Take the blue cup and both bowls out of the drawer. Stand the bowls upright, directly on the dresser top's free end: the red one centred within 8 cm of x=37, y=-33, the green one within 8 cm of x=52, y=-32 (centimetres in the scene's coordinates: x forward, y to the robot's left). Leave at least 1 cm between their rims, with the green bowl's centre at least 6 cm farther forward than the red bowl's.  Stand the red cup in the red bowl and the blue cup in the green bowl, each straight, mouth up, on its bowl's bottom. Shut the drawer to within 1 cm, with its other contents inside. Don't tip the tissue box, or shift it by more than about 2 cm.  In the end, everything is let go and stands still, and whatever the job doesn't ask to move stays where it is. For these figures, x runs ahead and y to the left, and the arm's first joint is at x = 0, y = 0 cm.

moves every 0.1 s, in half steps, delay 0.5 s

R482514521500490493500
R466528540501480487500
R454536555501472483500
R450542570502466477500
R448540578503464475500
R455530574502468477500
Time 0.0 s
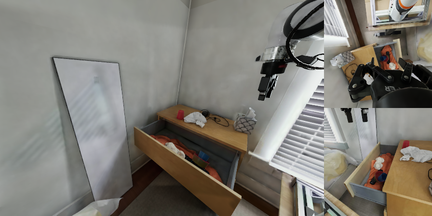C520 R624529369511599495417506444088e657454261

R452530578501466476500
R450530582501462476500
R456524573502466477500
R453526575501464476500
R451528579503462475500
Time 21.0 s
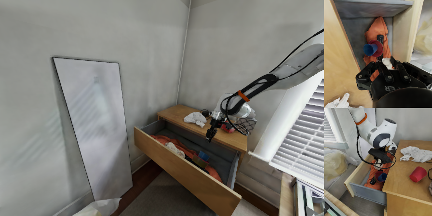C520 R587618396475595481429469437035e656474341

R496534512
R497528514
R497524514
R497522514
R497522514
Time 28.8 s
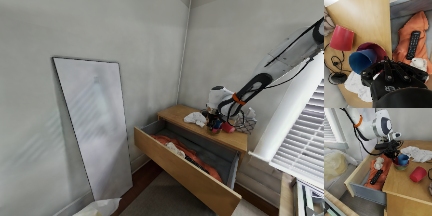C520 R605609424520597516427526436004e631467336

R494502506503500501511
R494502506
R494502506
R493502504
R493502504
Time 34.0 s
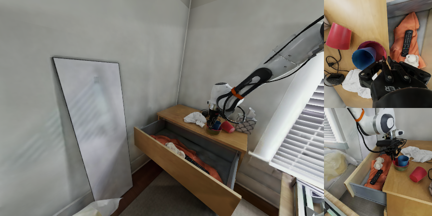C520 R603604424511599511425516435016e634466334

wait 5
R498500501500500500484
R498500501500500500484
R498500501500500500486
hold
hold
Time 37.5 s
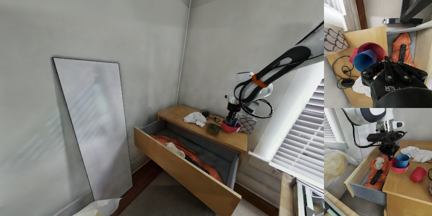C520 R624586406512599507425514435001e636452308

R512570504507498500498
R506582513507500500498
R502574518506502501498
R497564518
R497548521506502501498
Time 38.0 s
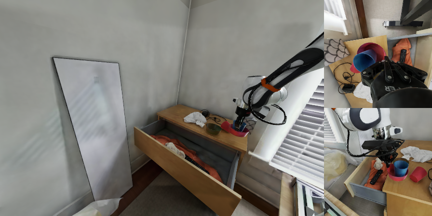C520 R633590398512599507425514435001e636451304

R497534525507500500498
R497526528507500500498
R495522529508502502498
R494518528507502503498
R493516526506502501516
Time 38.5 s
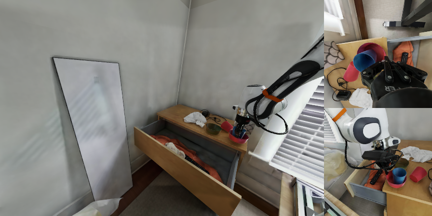C520 R634602395512599507426514434001e639453312

R492514524506500501516
R493514523506500501516
R493512523506500501511
R493510523
R492510524
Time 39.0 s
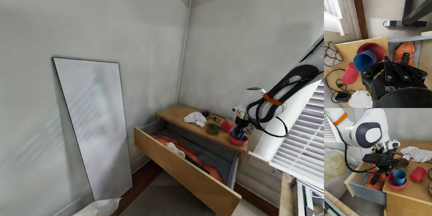C520 R635605396512599508426515435001e640455315

R492510524
R492510524
R492510524
R492510524
R494510520
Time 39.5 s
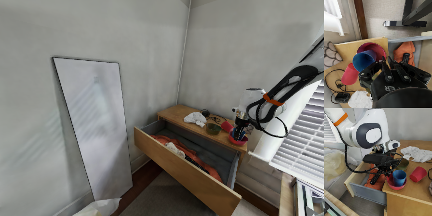C520 R635605396512599508426514434017e640455316

R496508512
R496472505
R496434500
R499402498500500500525
R506380494497498499525
R519396493497498499522
R527422490496498500513
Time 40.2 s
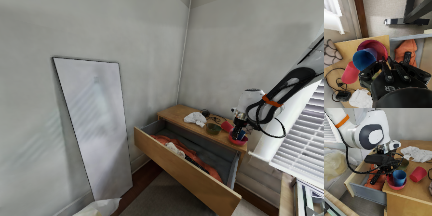C520 R634606398512599510426516435017e640455317

R526452488494498502500
R526472488494498502500
R525480491492498503500
R523482492492498503500
R523480495492498503500
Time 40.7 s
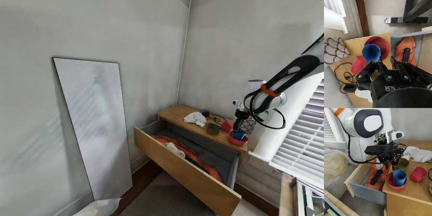C520 R634593402511599512425516436040e638452308

R521480496494498502500
R517482494495498503500
R512486490495498503500
R509488487494498502500
R506490487494498502500
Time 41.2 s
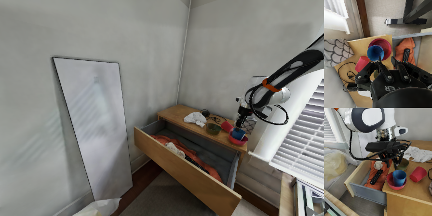C520 R638589402510599511425515436042e638451305

R503490486494498502500
R503490486494498502500
R503490486494496502500
R503490486
R504490488
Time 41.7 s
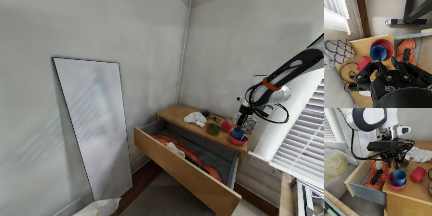C520 R640588404510599510424514436042e638451305

R503490486
R503490486
R503490486
R503490486
R503490486
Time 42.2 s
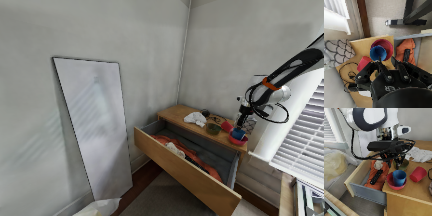C520 R640588403510599510425514436042e638451305

R502490489
R502490492
R500492496
R498496497
hold
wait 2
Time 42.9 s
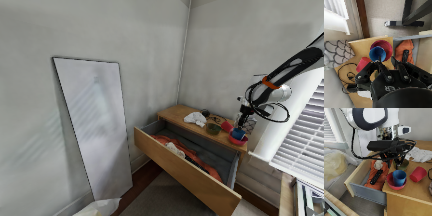C520 R641587402509599508425512435042e638451304

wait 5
R498530501
R498556504
R498574508
R501582513
R505584518
R507580519
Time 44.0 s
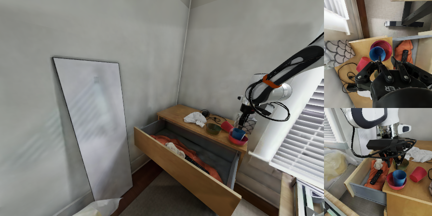C520 R641586402509599508426512434042e638451304

R507558519506502498500
R506536520506502498500
R503518519506502498460
R501508521506502498460
R501506521506502498461
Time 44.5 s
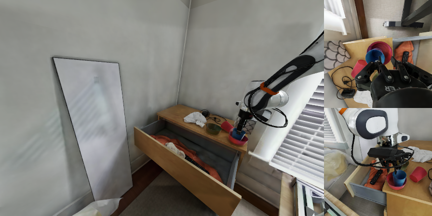C520 R640597401509599506426510434042e640453311

R501506521506502498470
R501506521506502498480
R500506519506502498489
R502508515
R500510512
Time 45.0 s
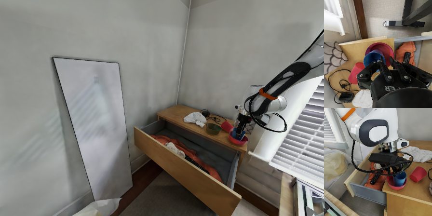C520 R641602401508599506425510434024e641455316

R500508512
R500508512
R500508512
R500508512
R500508512
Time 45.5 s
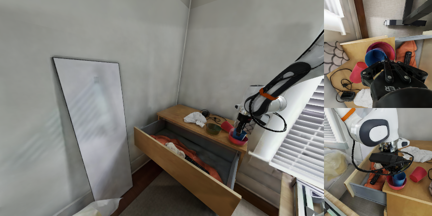C520 R641602402509599507425511435003e641455316

R496476498
R492442484
R490402480
R489366476
R469358489
R451364505
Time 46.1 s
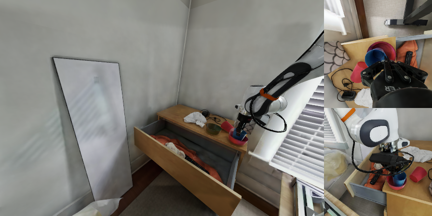C520 R642602402509599508425512435003e641455315

R429406522496496500497
R417446534494496502497
R418478538493498504497
R417494545493500504497
R418502550492500503497
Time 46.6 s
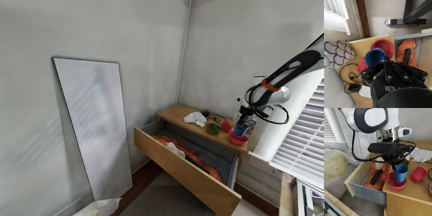C520 R640587404510599510424514437003e638452306

R422502552492502503497
R421504555493500500497
R424504556493500500497
R429504552494500499497
R446502539494500499497
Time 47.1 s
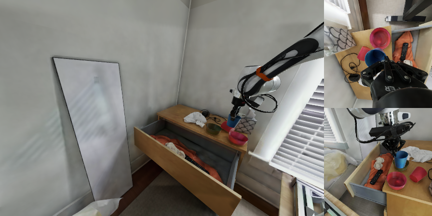C520 R627577412510599511426515435003e636451304

R462514526493500497497
R476522515493500497497
R482526509493502497497
R484526505
R484520505
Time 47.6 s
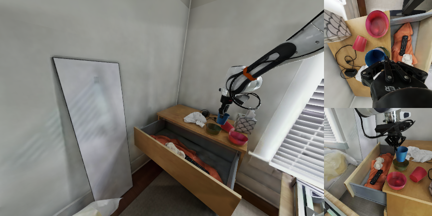C520 R614578422508599511425513435003e635455315

R486516504
R486512504
R487510506
R487510506
R489508505
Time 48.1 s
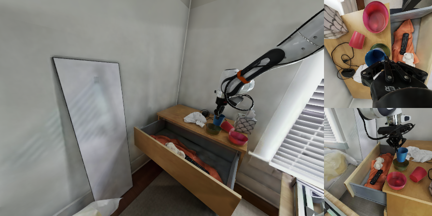C520 R610583425509599509425513435003e635458321

R489504505
R492498505
R493496504
R495494503
R494494502
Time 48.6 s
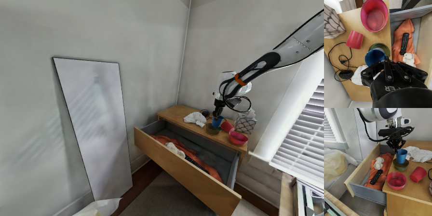C520 R609587426509599508425512435003e635459324

R494494502
R494494502
R494494502
R496496500
R500496500
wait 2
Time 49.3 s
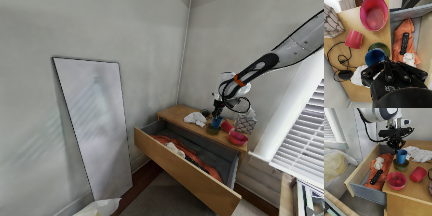C520 R608588426509599508425512435003e634460325

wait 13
R498520501
R498542504
R495564508
R490580511
R488574515
R487562517
R488544519505500504497
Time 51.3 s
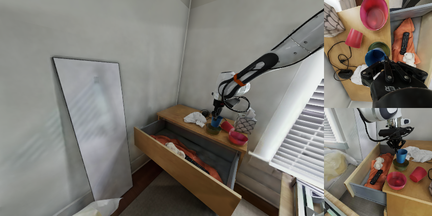C520 R608587426510599508425513435003e634460326

R490532518505500504497
R491524515505500504497
R490522514505500504497
R490518514505500504529
R491516513505502504529
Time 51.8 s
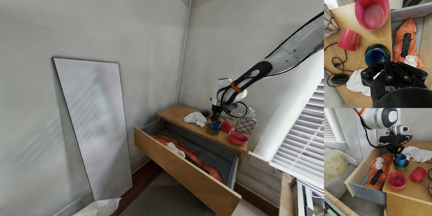C520 R608598426511599506425512434003e634464331

R491512513505502504527
R491512513505502504518
R490512511505500504509
R490512511
R492512510
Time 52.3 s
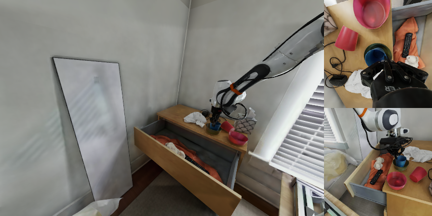C520 R608600426511599506426512434009e634465333

R492512510
R492512510
R492512510
R492512510
R493512507
R496464500
R500414496
R525384503492508498540
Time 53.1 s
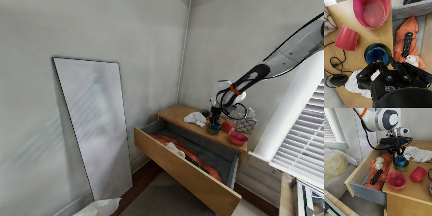C520 R608600427511599507426513434032e633465333

R552370503481516496540
R572396509471520495540
R582432517467522497540
R573468518468520499535
R572488523465520501526
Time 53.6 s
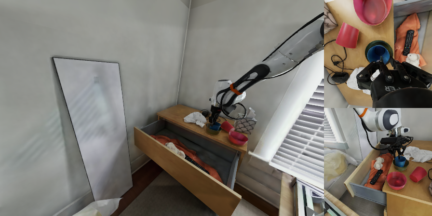C520 R607598429510599509425514435033e634465333

R568498528463522502517
R556498528466520503508
R558494535466522503500
R560492535464524504500
R552490533467522504500
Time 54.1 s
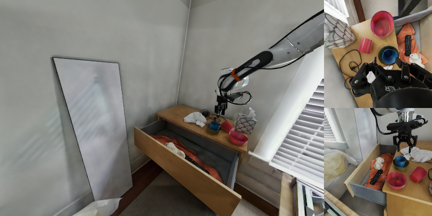C520 R622581433517598495417512445075e635464331

R557496537468524506500
R557502537468524506500
R551504536468522506500
R530524528477516508500
R506538520486510511500
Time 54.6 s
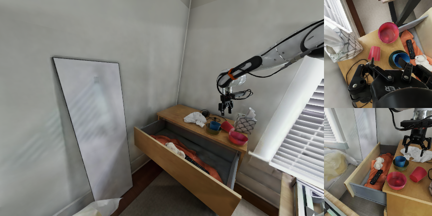C520 R637581438520595475410508457088e638474343

R490542511490504514500
R486532500491504513500
R485520495493502512500
R486510492493502512500
R486508492494502513500
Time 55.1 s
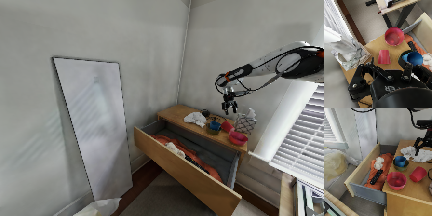C520 R650582443520589459405507468088e640490355

R487508494496502512500
R487510494496502512500
R488512496496504512500
R488508496496504512500
R487502499498502511500
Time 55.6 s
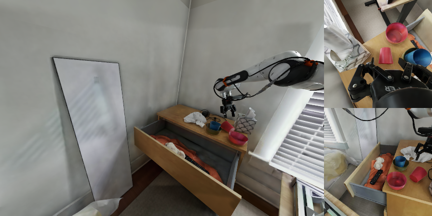C520 R650590445519588457405506469088e640497359

R486498497498502511500
R485494498498502511500
R485494498498502511500
R485494498498502511500
R486494497498502511500
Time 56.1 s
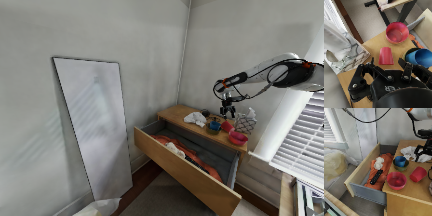C520 R651593444519588456405505469088e640498359

R485494495498502511500
R488494496498502511500
R490496495496502509500
R492496495496500509500
R494496494496500509500
R494494494496500509500
R494494494496500509500
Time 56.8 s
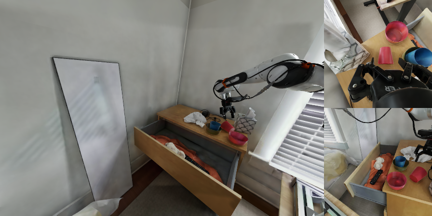C520 R650593444518588456405504470088e640499360

R494494494496500509500
R493494493496500509500
R493494493496500509500
R496494493497500507500
R496494493497500507500
R496494493497500507500
R496494493496500505500
R497494492496500505500
R497494492496500505500
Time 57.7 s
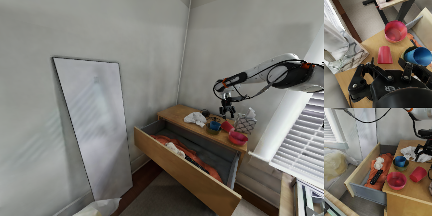C520 R649593445516589456405503470088e641499360

R497494492496500505500
R497494492496500505500
R497522492496498505500
R498548497499498506500
R499568498
R500578500
R499578503
R500572504
R499566506
R499562506
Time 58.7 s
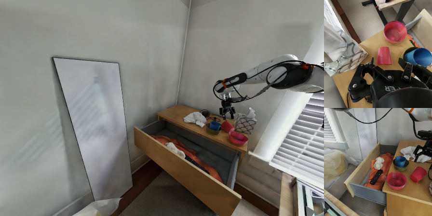C520 R649595444515588455404501470088e641500360

R497544507
R497526507
R498512508503498501460
R496502509503498501460
R498502511503498501460
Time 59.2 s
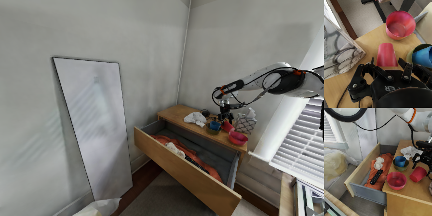C520 R649609443515588454405500470088e641506362

R498502508503498501460
R497502507503498501460
R498502504503498501460
R498502504
R498502504
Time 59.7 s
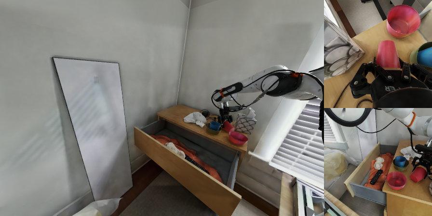C520 R649613443515588454405500470075e641508363

R498502504
R498502504
R498458504
R497412502
R497370495504502500490
R496338483505506497490
R497360462513516491490
R498396442519524485490
R497440428526532481490
R497468421529536479490
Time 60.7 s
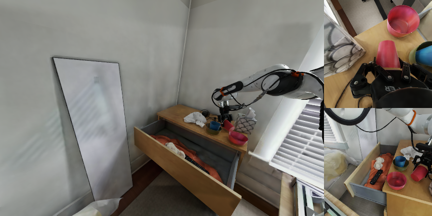C520 R649609445515589456405501469075e641506362

R497482417532538480490
R498484416534538479490
R500482417535536477490
R502478418535536477490
R503476422536534475490
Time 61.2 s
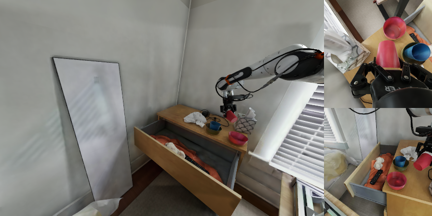C520 R649589446516593467402509480075e640488354

R504476424536534475490
R502478428537534476490
R501480431537534476490
R500480433538534478490
R500480436538534478490
